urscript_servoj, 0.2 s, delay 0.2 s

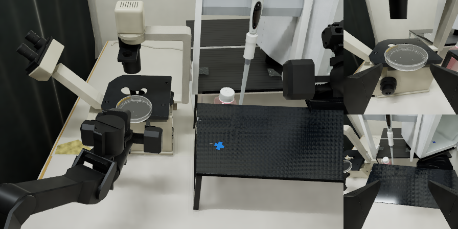R joints 0 84 114 -71 0 -1, 355 -286 396, 75 0 -66, 0 -100 1, 86. L joints -28 103 59 30 -18 -5, 487 85 176, 96 -16 -24, -17 -99 0, 86. Camera -113 -5 769, 72 -2 -69, -2 -100 0
servoj([-0.0044, 1.4705, 1.9923, -1.2457, -0.0007, -0.0114]) # right
rq_move(0) # right
servoj([-0.4911, 1.8034, 1.0326, 0.5189, -0.3093, -0.0797]) # left
rq_move(1) # left

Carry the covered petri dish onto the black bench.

servoj([-0.5043, 1.8480, 0.9257, 0.8078, -0.3370, -0.0377]) # left
rq_move(0) # left
